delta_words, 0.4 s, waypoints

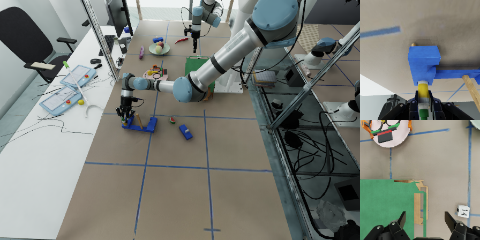R 138 818 1323, -1 99 -15, 4 15 99, 88. L -381 915 616, -14 70 -70, 98 -1 -21, 26. Camera 996, 1 83 57, 100 -1 0

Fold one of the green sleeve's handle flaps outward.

R left 6 down 25 near 6 tipaway 0 close 61 L up 1 tipaway 1 close 26
